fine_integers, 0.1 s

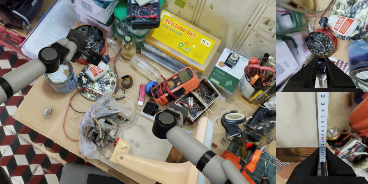R 355 -234 72, -3 -12 -99, 95 -30 0, 18. L 582 153 123, 41 -7 -91, -85 33 -41, 20. Camera 102 -136 1309, 28 4 -96, 17 -99 1
35496,-23368,7160,24716,18107,-1496,1834,58211,15339,12317,-16006,23038,-4262,2039

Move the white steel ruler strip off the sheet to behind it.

35525,-23140,6633,24553,17855,-2084,1388,58205,15330,12315,-16003,23037,-4264,2202
